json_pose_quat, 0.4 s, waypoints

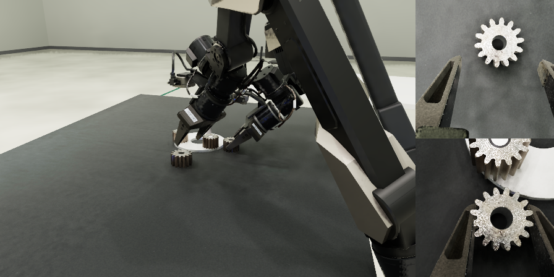R 296 -59 18, 76 14 -64, 18 -98 0, 43. L 363 75 76, 57 -23 -79, -38 -93 0, 66. Camera 99 760 332, 29 -90 -34, -95 -30 0
{"right": {"position": [0.296, -0.059, 0.018], "rotation": [0.040, -0.902, -0.079, -0.423], "gripper": 0.043}, "left": {"position": [0.363, 0.075, 0.076], "rotation": [0.064, 0.928, -0.181, 0.320], "gripper": 0.066}}

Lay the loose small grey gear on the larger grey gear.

{"right": {"position": [0.297, -0.056, 0.030], "rotation": [0.039, -0.902, -0.082, -0.423], "gripper": 0.000}, "left": {"position": [0.363, 0.084, 0.080], "rotation": [0.064, 0.927, -0.180, 0.323]}}
